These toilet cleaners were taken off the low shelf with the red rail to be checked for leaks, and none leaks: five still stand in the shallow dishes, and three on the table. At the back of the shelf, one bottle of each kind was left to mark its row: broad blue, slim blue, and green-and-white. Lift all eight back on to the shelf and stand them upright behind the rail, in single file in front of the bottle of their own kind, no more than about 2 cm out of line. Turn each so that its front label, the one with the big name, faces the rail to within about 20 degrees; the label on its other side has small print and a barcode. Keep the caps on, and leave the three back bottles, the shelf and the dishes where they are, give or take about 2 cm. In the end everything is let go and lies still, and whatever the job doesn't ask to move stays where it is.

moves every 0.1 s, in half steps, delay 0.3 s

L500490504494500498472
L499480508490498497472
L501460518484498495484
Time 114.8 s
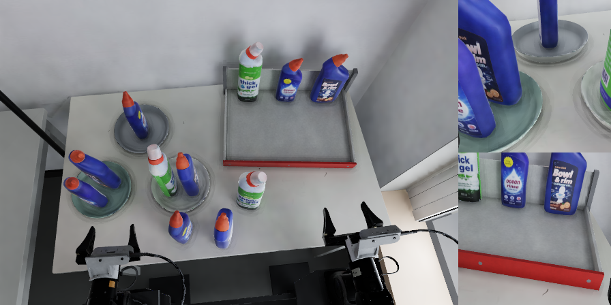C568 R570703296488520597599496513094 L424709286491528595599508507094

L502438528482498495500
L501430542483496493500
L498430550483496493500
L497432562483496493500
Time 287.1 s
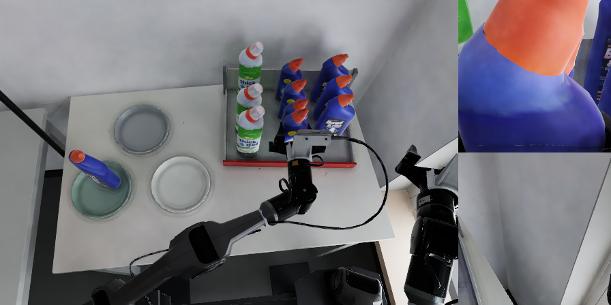C568 R605659311540546579589501454093 L542700353503525597600499497068

L506550502
L502566502
L500568502
L498566502
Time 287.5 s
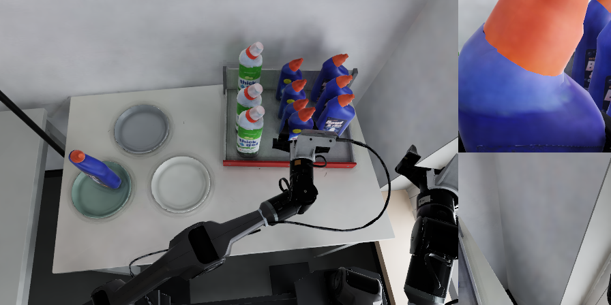C568 R605659311540546579589501454093 L546697354509520598600500491068

L496556502
L494546504
L492538503
L490536503
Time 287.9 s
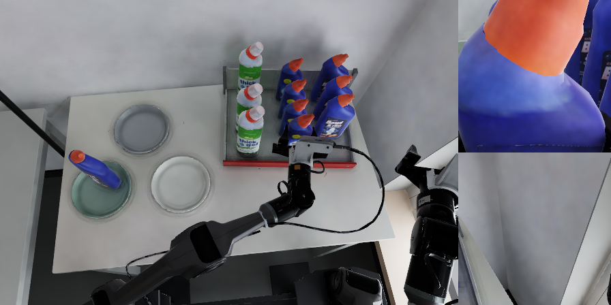C568 R605659311540546579589501454093 L547705353512520597599500488068

L490532503498494504490
L490532503498494504490
L488532503498494504490
L488528503498494502490
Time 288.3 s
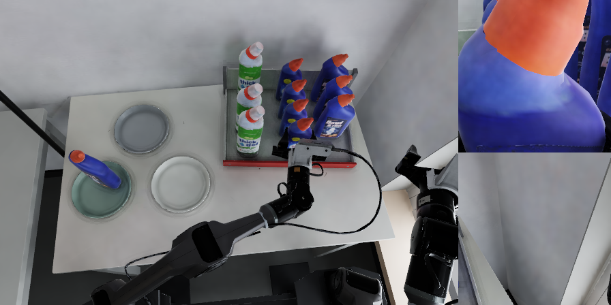C568 R605659311540546579589501454093 L548709353512520597599499487068

L488522503500494502490
L486520503500494502490
L486518503500494502490
L486518503498492502490
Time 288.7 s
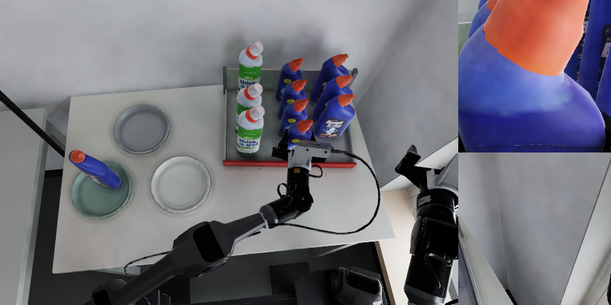C568 R605659311540546579589501454093 L548712353513520597599500487068

L486514503498492502490
L486512505500492502490
L486510503500492502490
L486506503500494502490
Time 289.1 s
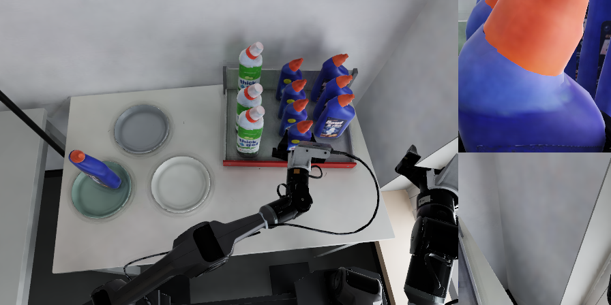C568 R605659311540546579589501454093 L548712353513520597599500486068

L490502503
L494502502
hold
hold
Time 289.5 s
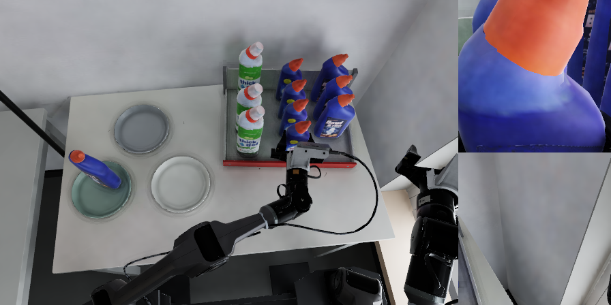C568 R605659311540546579589501454093 L547714353511520597599501489068

hold
hold
L500502498500500500527
L500502498500500500527
L502502498498500500521
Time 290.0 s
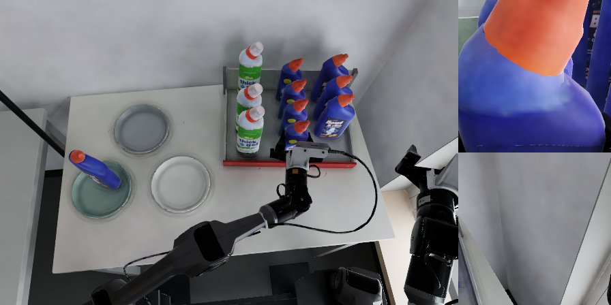C568 R605659311540546579589501454093 L546714354510520597599501490068

L504518498
L506524496
L506524496
L506524496
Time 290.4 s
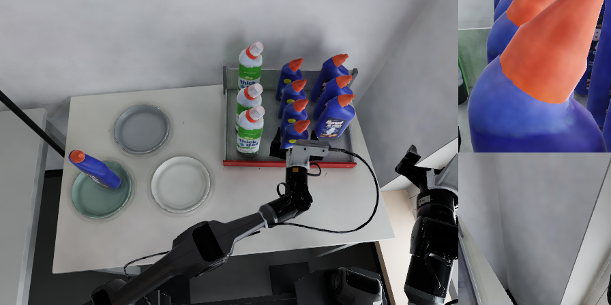C568 R605659311540546579589501454093 L545710354509518598600500491093

L504516480
L503502464
L502482452500504500500
L498458448504506496500
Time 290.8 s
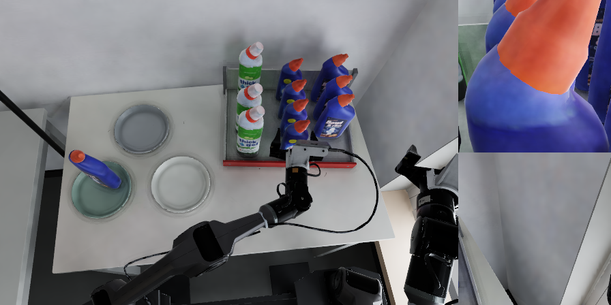C568 R605659311540546579589501454093 L545711354509519598600500491093

L497426462508512495500
L494406473511516493500
L493386487511524493500
L493376493511530493500
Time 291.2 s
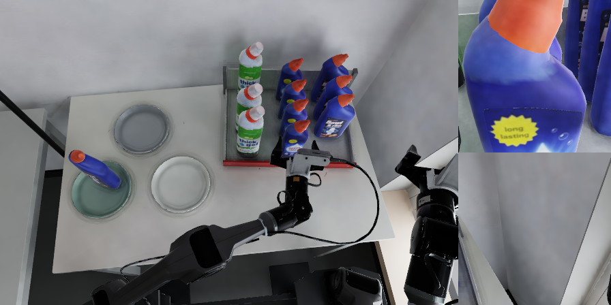C568 R605659311540546579589501454093 L546711347512522597599501487093

L480368500510534497500
L470366502510538499500
L450378504510536503500
L437392505508534505500
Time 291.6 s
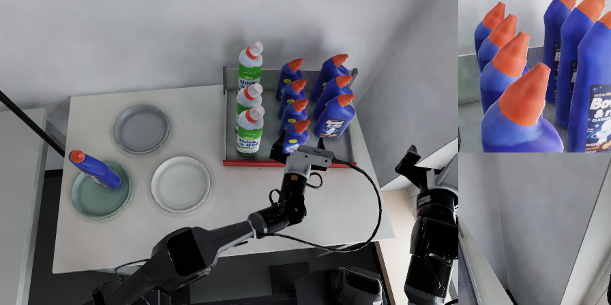C568 R605659311540546579589501454093 L546693343527516595596499472093

L427422506504526506500
L425448508499520508500
L435470509495514508500
L433488513492508505500
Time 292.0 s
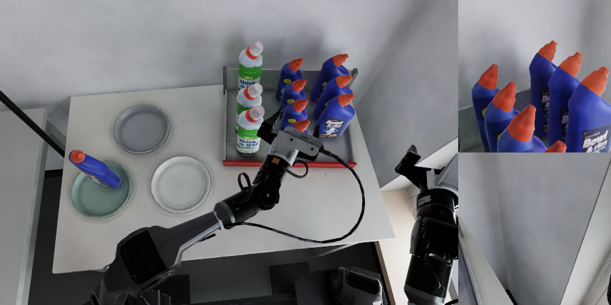C568 R605659311540546579589501454093 L538672344546512588588502453093

L424498516490504505500
L416504519488502505500
L412510523486500503500
L410514527486496503500
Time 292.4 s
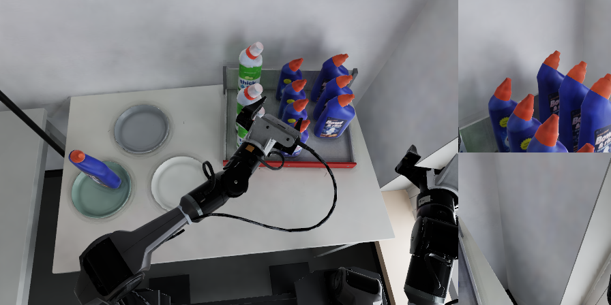C568 R605659311540546579589501454093 L527664344554514583583506445093

L410520527484494501500
L436520521486494499500
L436522519484492495500
L428524520482490495500
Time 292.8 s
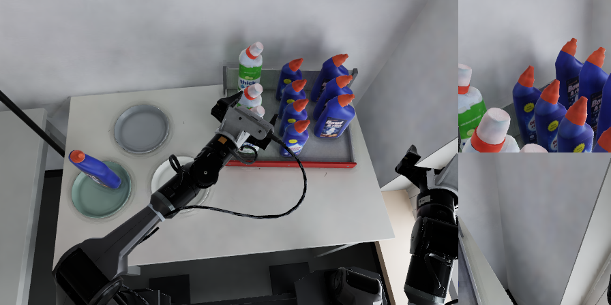C568 R605659311540546579589501454093 L513662347555520581581508442093

L416526521481490492500
L434524521483490493500
L434522519485490491500
L428526516483490491500
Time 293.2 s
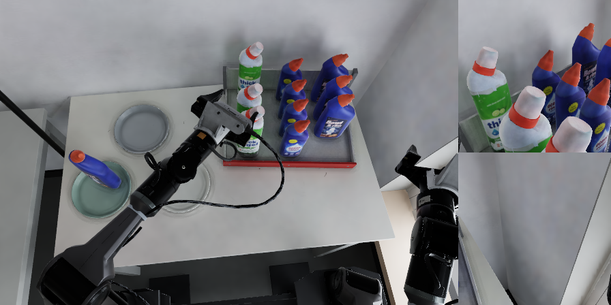C568 R605659311540546579589501454093 L502663348554525581582508443093

L417528513481488490500
L437524515483490489500
L439524509483490489500
L433524507481490488500
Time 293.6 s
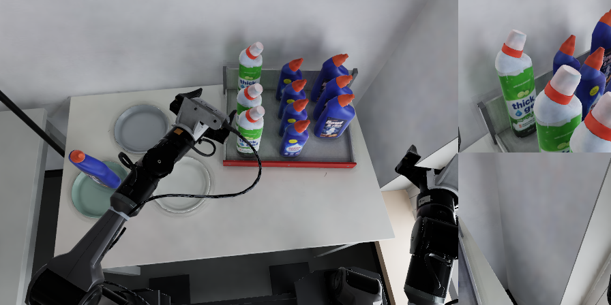C568 R605659311540546579589501454093 L492664349551528581583508445093

L422526502481488488500
L439524505483490487500
L442526499483490487500
L436526495483490489500
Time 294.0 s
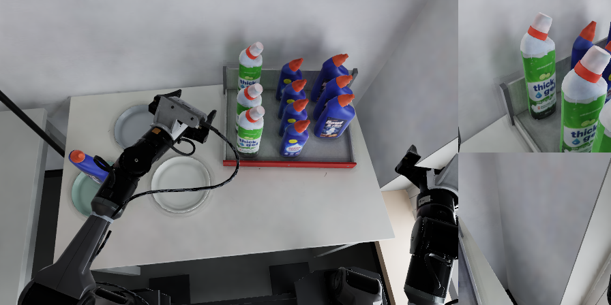C568 R605659311540546579589501454093 L478664349548533582585506448093

L425524490481488488500
L444522497485490487500
L444526493483490487500
L439530489483490489500
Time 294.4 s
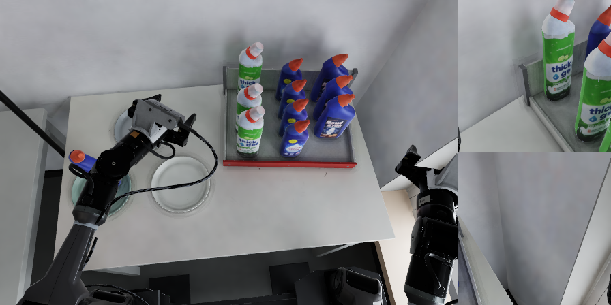C568 R605659311540546579589501454093 L466665346544537582587506451093

L427532482481490490500
L448528492485490489500
L451532490485490489500
L443536489483488489500
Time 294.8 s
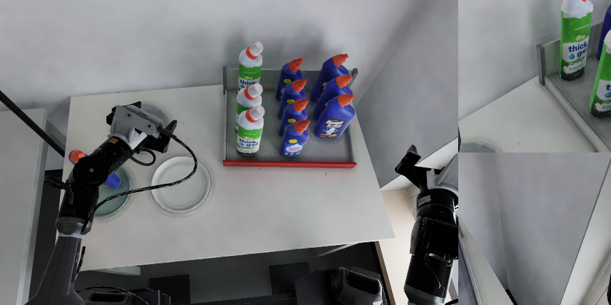C568 R605659311540546579589501454093 L455666342540542582588507453093

L431542484481488488500
L452534494485490487500
L454538494485490487500
L447540492485488487500
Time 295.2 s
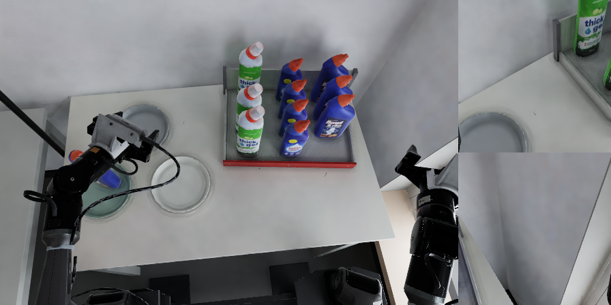C568 R605659311540546579589501454093 L444669337534548581590509457093

L433546487481486486500
L454538496485488485500
L456540496485488483500
L448544492485486483500
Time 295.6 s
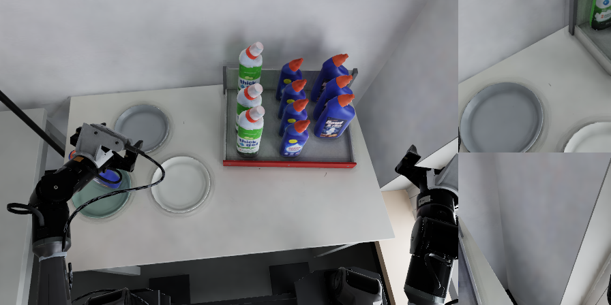C568 R605659311540546579589501454093 L436672332529554579591511459093

L445546491485486483500
L441548489485486483500
L441550487486486481500
L460540497490488479500
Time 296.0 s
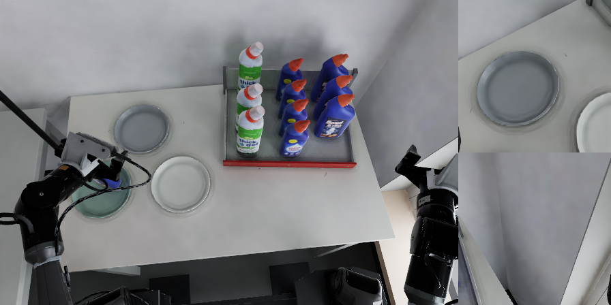C568 R605659311540546579589501454093 L425677326521561576592513464093

L460542495490488477500
L454546492490488477500
L445552485488486475500
L449552486488486473500
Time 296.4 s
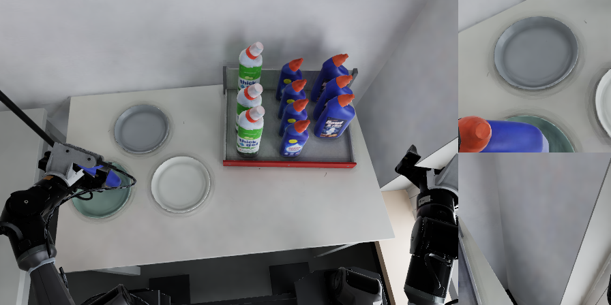C568 R605659311540546579589501454093 L415682321515567573594514468093

L456548492490486471500
L470542500494488471500
L478538504496490472500
L483536509498492470500
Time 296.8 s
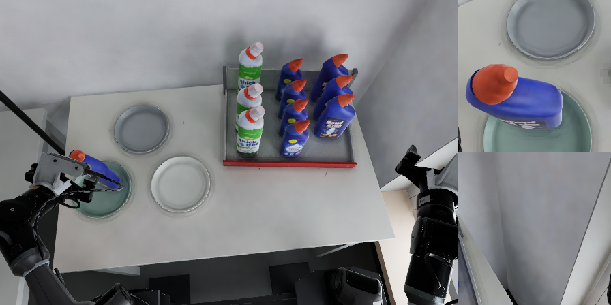C568 R605659311540546579589501454093 L406687314510572568595514472093

L485534511500492470500
L489532513500492470500
L493528513500492470500
L493528515502492470500
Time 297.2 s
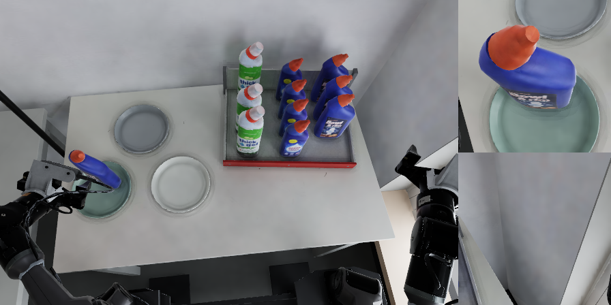C568 R605659311540546579589501454093 L401690311507575566596513475093

L493528515503492468500
L493528515503492468500
L499524518503494468500
L504522522504494470500
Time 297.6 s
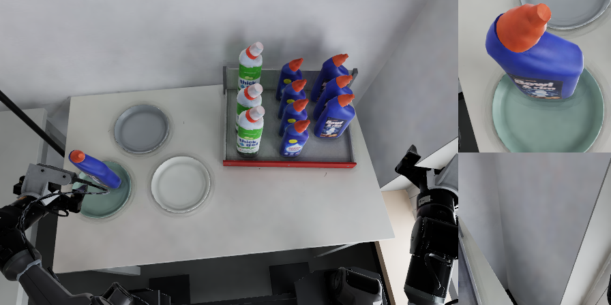C568 R605659311540546579589501454093 L398691309506576565596512476093

L506520525504494470500
L506520527506494470500
L506518527506494470500
L506518527506494470500
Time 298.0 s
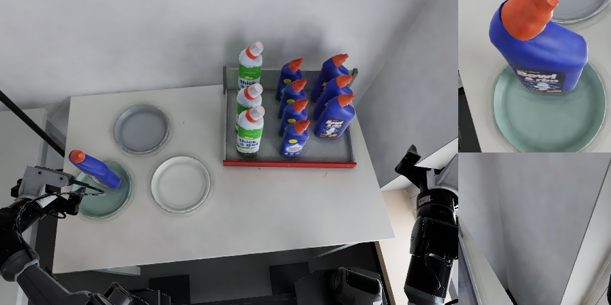C568 R605659311540546579589501454093 L397692308507577564596511476093

L506512527506494474500
L508504523508496479500
L507496519509496487500
L505494512507498491500
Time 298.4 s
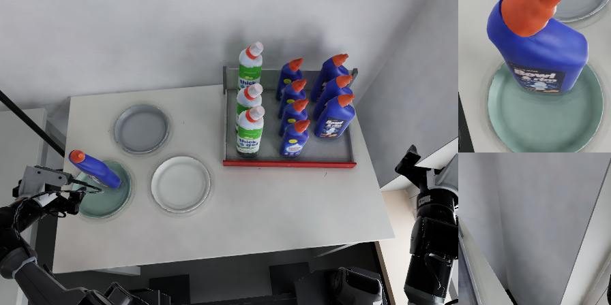C568 R605659311540546579589501454093 L397695308510577563597506477093

L504494506504498496500
L502496502
L502496502
L502498500
